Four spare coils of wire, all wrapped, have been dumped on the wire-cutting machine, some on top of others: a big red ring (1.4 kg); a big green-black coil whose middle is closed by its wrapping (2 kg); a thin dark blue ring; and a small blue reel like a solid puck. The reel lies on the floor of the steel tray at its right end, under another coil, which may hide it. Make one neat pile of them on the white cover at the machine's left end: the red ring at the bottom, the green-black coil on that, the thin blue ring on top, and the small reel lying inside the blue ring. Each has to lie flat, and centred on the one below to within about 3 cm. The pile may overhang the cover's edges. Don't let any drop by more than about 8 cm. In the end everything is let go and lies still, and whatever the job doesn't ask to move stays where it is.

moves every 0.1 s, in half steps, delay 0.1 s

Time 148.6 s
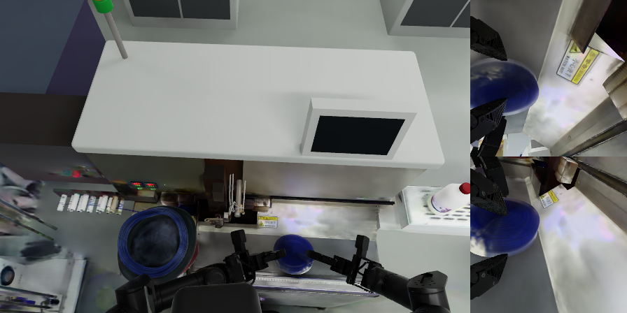C562 R570831316434562543567574496064e612711257 L544831317569562538567426499063e429751259

R465490498499496508500 L531476483500506494500
R465490498501496509500 L531476483501506492500
R465492498501496509500 L531476483501504492500
R465492498499496508500 L531476483501504492500
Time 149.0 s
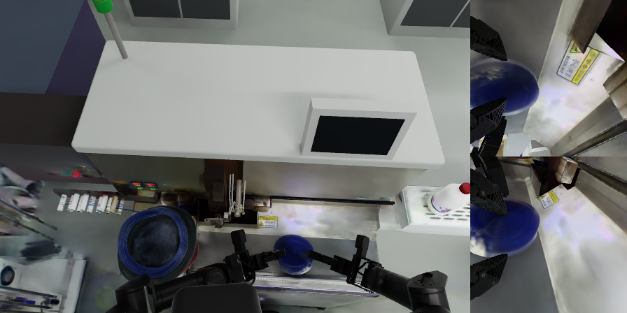C562 R570831316434562543567574496064e612711257 L544831317569562538567426499063e429751260

R465492498500496506500 L533476484498504493500
R465490498500496506500 L533476484498506493500
R465490498501496509500 L533476484500506494500
R465490498501496509500 L533476484501504492500
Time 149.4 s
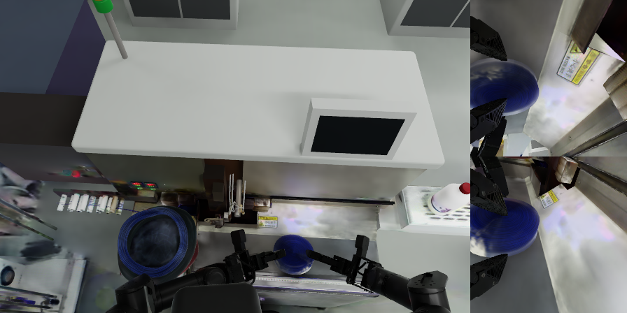C562 R570831316434562543567574496064e612711257 L544831317569562538567426499063e429751260

R465492498499496508500 L531476483501504492500
R465492498500496506500 L531476485501504492500
R465492498500496506500 L533476486501504492500
R465490498501496509500 L533476486499504491500
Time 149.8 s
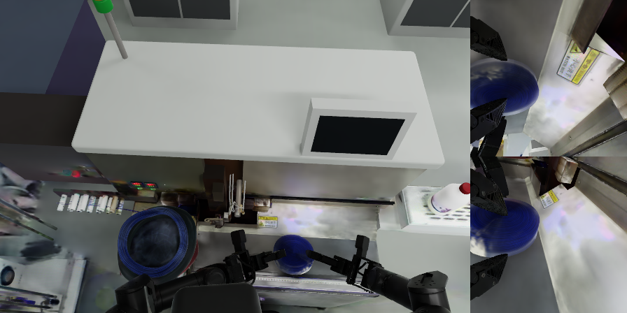C562 R570831316435562543567574496064e612711257 L544831317569562538567426499063e429751260

R465490498501496509500 L531476483498504493500
R465492498501496509500 L531476483500506494500
R465492498500496506500 L533476484500506494500
R464492500500496506500 L533476486501504492500
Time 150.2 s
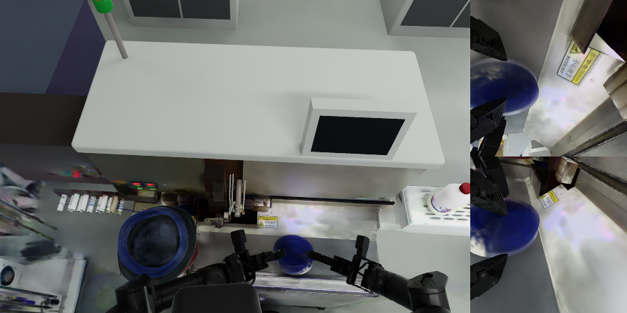C562 R570831316434562543567574496064e612711257 L544831317569562538567426499063e429751260

R464490500499496508500 L531476485501504492500
R465490498501494509500 L531476483501504492500
R465490498501496509500 L533476484501504492500
R465492498502496507500 L531476483498504493500
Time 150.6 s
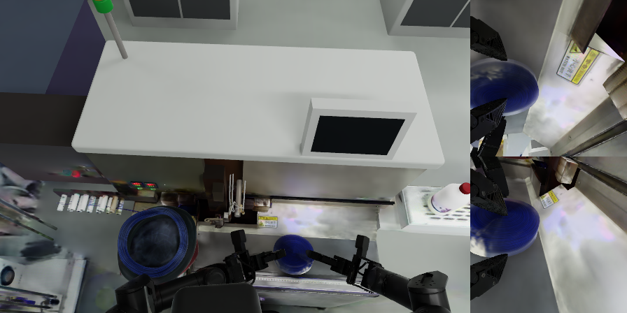C562 R570831316434562543567574496064e612710257 L544831317569562538567426499063e429751260

R465492498500496506500 L531476483498506493500
R465492498499496508500 L533476484501506492500
R465490498499496508500 L533476486501504492500
R465492498499496508500 L531476485501504492500
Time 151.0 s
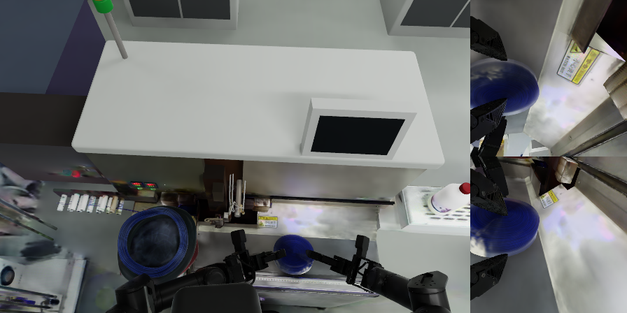C562 R570831316434562543567574496064e612711257 L544831317569562538567426499063e429751260

R465492498501496509500 L531476485500504494500
R465492498501496509500 L531476485500504494500
R465492498499496508500 L533476486499504491500
R465492498500496506500 L533476486499504491500
